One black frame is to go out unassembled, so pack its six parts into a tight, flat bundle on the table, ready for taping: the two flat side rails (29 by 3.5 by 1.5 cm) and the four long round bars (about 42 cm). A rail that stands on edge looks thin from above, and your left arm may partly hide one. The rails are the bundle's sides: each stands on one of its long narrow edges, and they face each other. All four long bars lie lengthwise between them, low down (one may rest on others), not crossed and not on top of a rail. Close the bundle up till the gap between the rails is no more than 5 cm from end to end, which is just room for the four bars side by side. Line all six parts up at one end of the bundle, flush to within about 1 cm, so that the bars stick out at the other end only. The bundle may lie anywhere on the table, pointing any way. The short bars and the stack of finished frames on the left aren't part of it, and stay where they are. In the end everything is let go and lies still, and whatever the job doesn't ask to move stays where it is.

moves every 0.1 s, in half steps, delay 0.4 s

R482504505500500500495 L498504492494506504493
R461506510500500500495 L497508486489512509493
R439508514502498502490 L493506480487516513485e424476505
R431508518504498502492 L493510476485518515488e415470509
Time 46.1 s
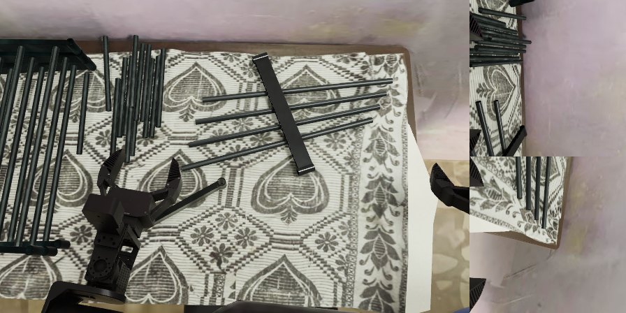C576 R597688294482560578597500522094e592673173 L458686298517527595599498483095e437664154

R427510518502498502489 L492510473483520517483
R425508518502496500492e495506514 L494510474481520517488
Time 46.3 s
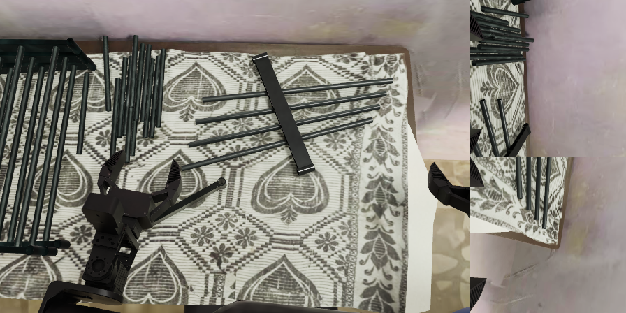C576 R594689295483560578598499522092e590674174 L457687297520531593598500479091e433662155

R427508518502496500490e499506516 L491508475483520517485
R429508518500496500493 L492508473483522515490
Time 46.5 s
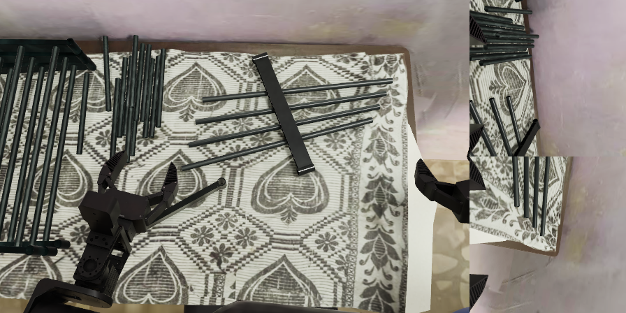C576 R587690296483559578598500522086e588675174 L457688294524538589596504472082e426660155

R427508518500496502492 L492510471483522515487
R427508520502496502494 L492508473483520515491
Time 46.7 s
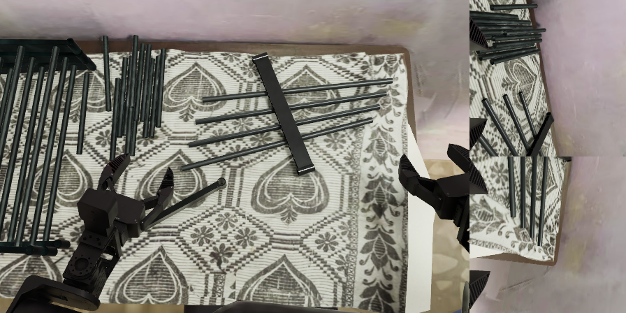C576 R580691298482559579597500522080e587676175 L457690291529546584593506465073e420658157

R427512518500496502493 L494508472483520515489
R427512518e494510530 L494506474485522515493e442470535
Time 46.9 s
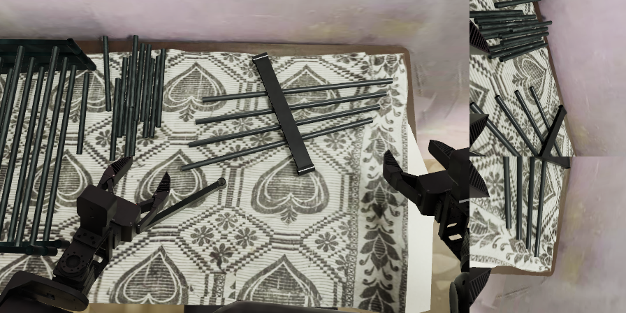C576 R574692300482559578597499523075e586677177 L456691288533553578590508457065e415656159

R427510518500496500495e498508532 L496508472483522513492e442466539
R433510518500494498500 L494512470481522515495
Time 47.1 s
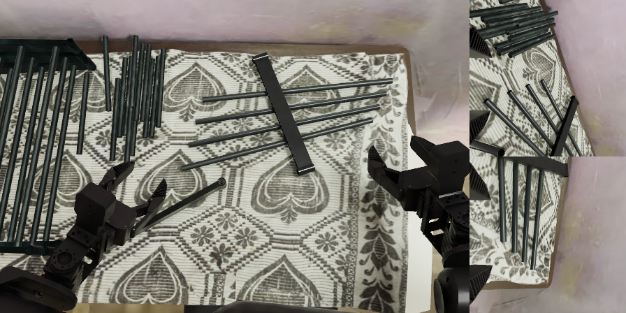C576 R567693302481559579597499524070e584678180 L456693285536560572586510449058e410654161

R427510518498494500500 L494510470483522513494
R429512518498494502500 L496508472483524513500
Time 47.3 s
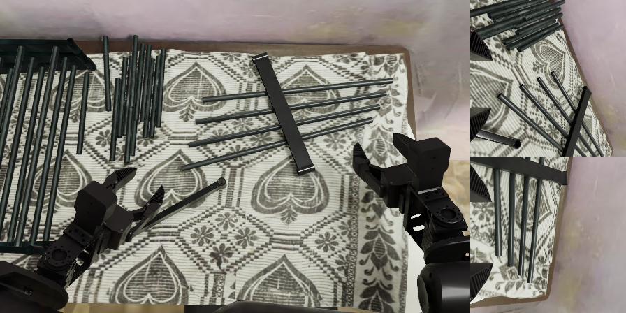C576 R559694304480559578597500525067e582679182 L455694282538566565581511442053e404651164

R427510520500494502500 L496510468481522513500
R435510518498494500500 L496508472485522511500
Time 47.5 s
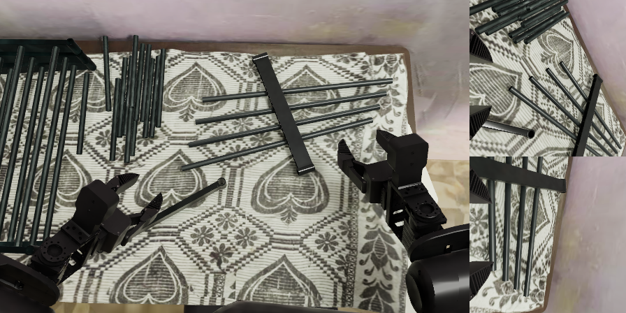C576 R552695305479559578596499527065e581680186 L455696278540572556575510435049e399648168

R455504511e502504530 L499504484492514508500
R465502510e508502527 L497506486492510506500
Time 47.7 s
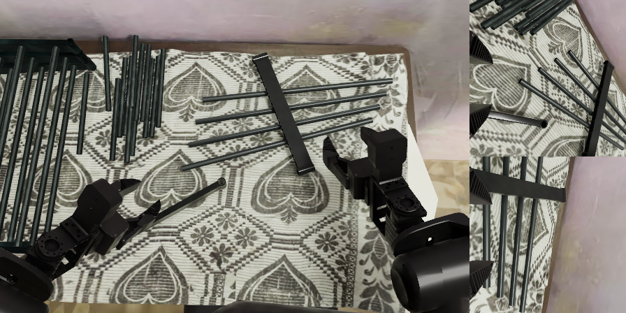C576 R545696307477559577596500528064e579681189 L455697274541578548569508428047e394645173

R469506512500498498500 L499504484492512506500
R461506510 L497506484492510506500e476470527
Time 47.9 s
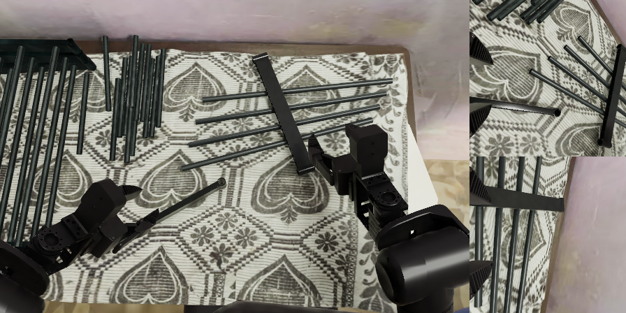C576 R538698309476560576595500530064e577681192 L454697271542582540562506422046e391642177

R469504510 L497506486492508506500e480472525
R476502507500498500500 L497504490494508504500
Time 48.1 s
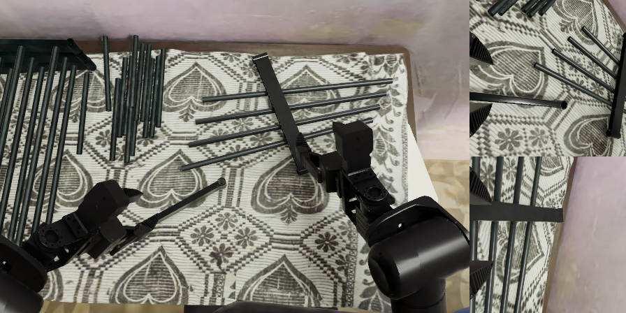C576 R536698310476560576595500530064e577682195 L454698269541584536559505420046e389640179

R480502505e511500519 L498502492496506502500
R484502505e517498521 L498502494496504504500
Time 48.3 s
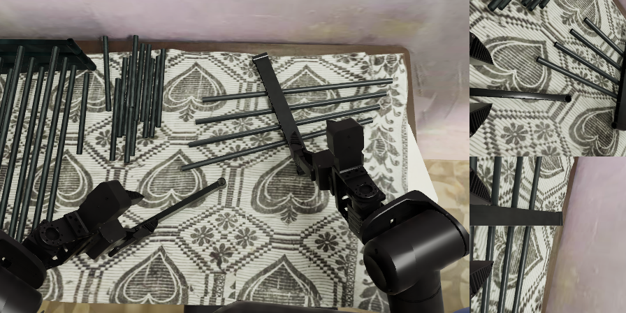C576 R532699311475560576595500532064e576682197 L454699267541585531556503417046e387638182

R492502508500498498500 L498502496
R490500505 L500500496498504502500
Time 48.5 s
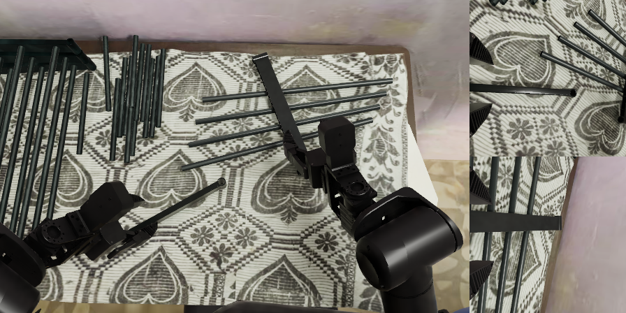C576 R529699311474560575595500532064e576682198 L454699266541587528554502416046e385636184

R488502503 L500502494498506502500e489478513
R486502503 L498502496498504502500e487476515
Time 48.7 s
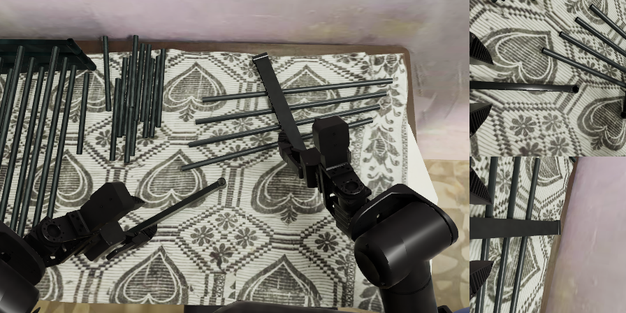C576 R528699312474560575595500532064e577682199 L454700265540588526553501415046e385635185

R490500503e515498517 L496502496
R496500502e519496513
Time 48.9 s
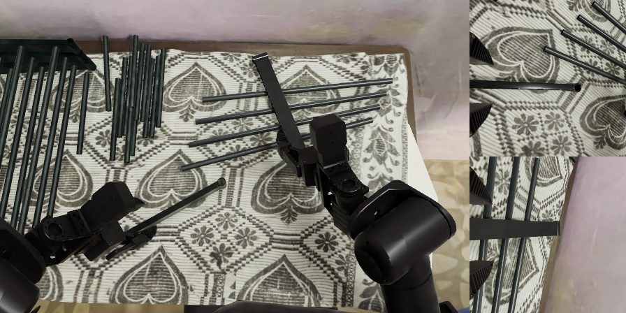C576 R527699312474560575594500533064e577682201 L454700265540588525552501414046e384634186

R504502504
hold
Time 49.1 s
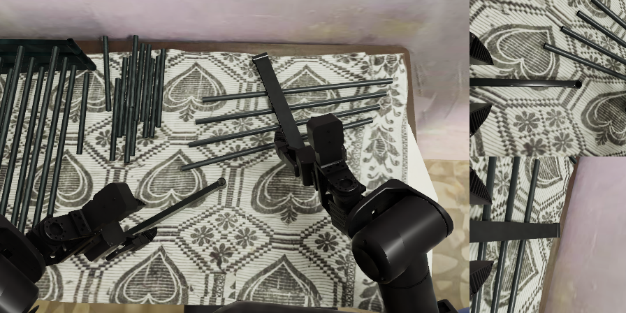C576 R525700312474561575594500533064e577682201 L454700264540589523550500413046e383632187

hold
hold
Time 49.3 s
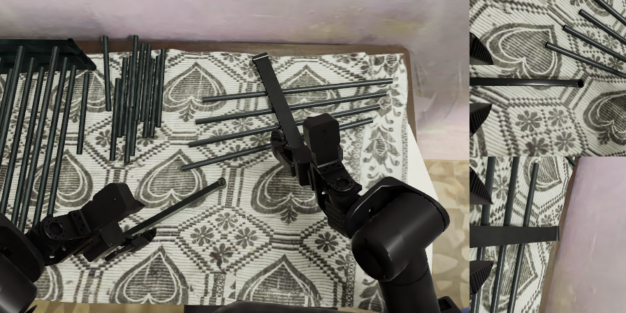C576 R525700312474561575594500533064e578682202 L454700264540589523550500413046e383631187

hold
hold
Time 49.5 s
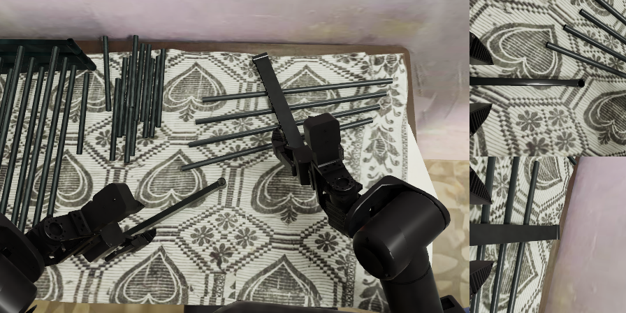C576 R525700313474561575594500533064e579682203 L454700264540589523550500413046e383631187

R500512500 L500514500
R500526502500498500500 L500528502
R500546498 L498544498
R500554498 L498550498
R498548494496498500491e530494498 L500544496496500500489
R498538494496498500491e530494504 L500534496496500500489e493492518
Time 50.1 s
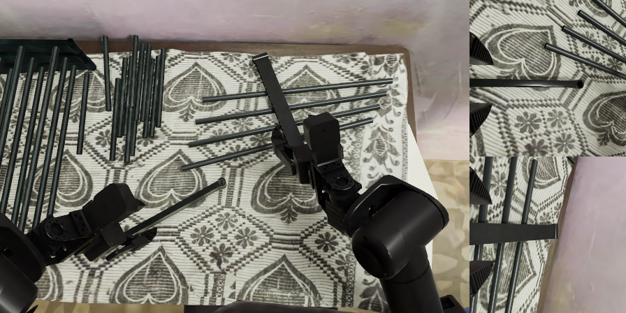C576 R525701313473560576594500534064e580681202 L454702265540588524550501413046e383631187

R502518500500500498460 L500516500500500500460
R498506498500500500460 L498506496498502502462
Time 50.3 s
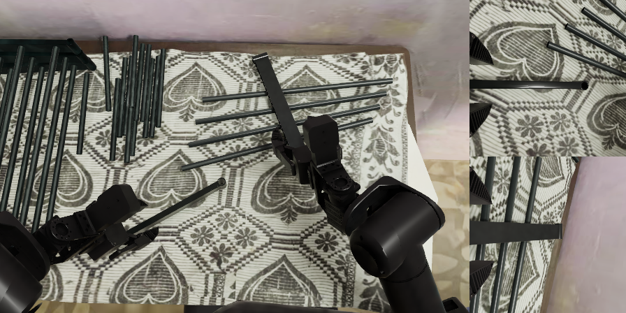C576 R525706314473560576594499534064e583681201 L454707265540588524550501413046e382631188

R500502498500500500460 L498502498498500502473
R502502498500500500466 L498502500500500500486
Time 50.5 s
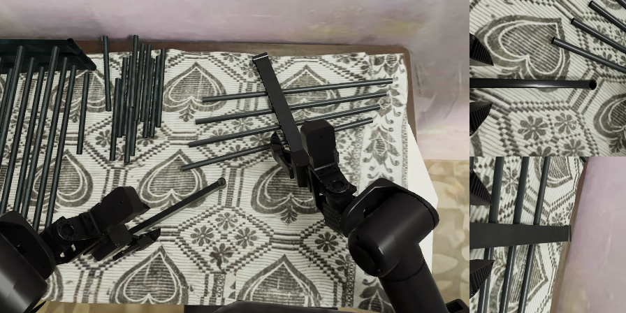C576 R525710313473561575594500534058e585680201 L454710265540589523550500413038e382630189

R500502498500500500466 L498502498500500500486
R500502498498500500466 L498502498500500500486
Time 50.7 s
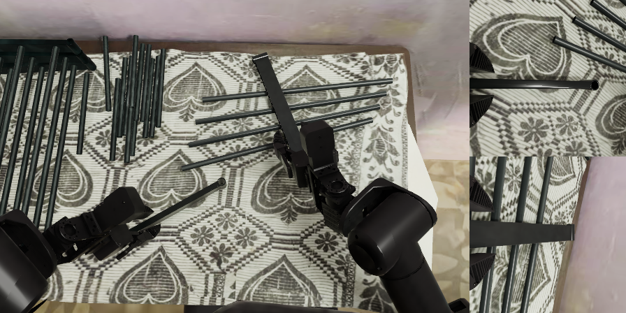C576 R525710313473561575594500534034e586680202 L454711265540589523550500413015e382630190

R500482498 L498486498
R500464500 L498470500
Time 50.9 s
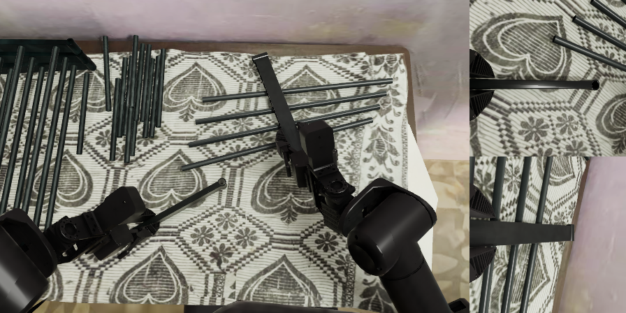C576 R525710314473560575594500534034e586680202 L454711265540589523549500413015e381630190

R500448506 L502460502
R502444506 L502460504
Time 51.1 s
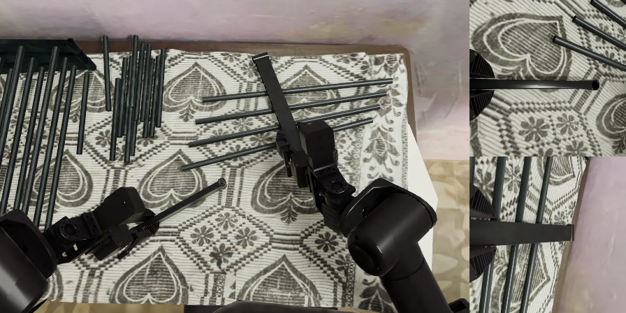C576 R525710313473561575594500534034e586680202 L454711265540589523550500413015e382629190

R502462506e503498514 L502474504
R502482506e512496509 L500490506
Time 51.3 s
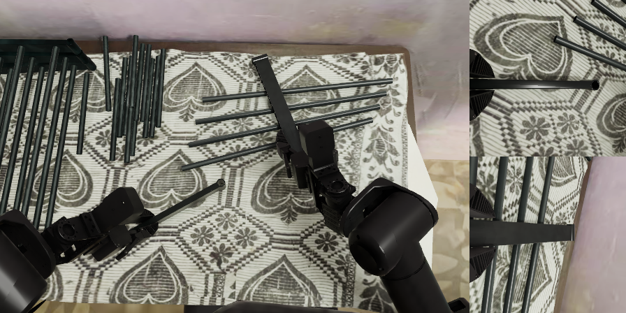C576 R524708312473562574594500535034e585681202 L454708264540589522550499413015e382630189

R504496504
hold
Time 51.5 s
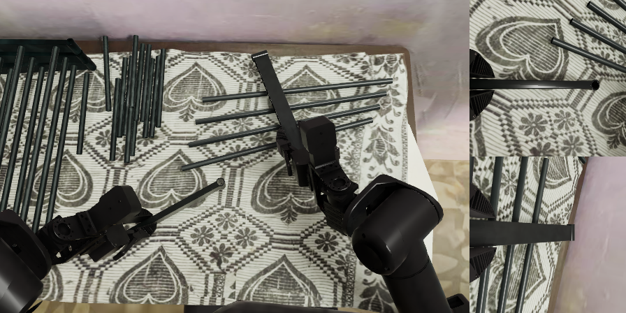C576 R524703312473562574594500535034e583681204 L454705264540589522550499413015e382630189

hold
R520498503 L512498509500502500490
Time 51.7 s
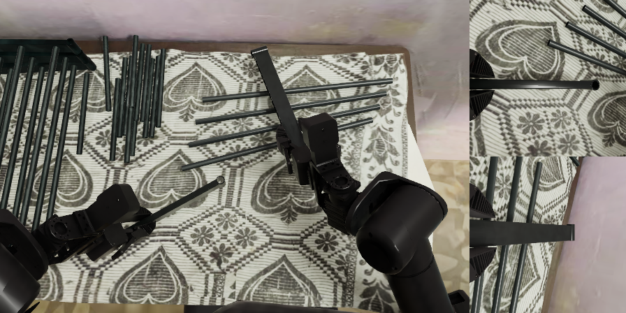C576 R525701313473561574594500534034e584681205 L454703264540589523550500413015e382630189

R540498504502502500490 L523498515500506500490
R564498506502506500490 L531498524500508500490
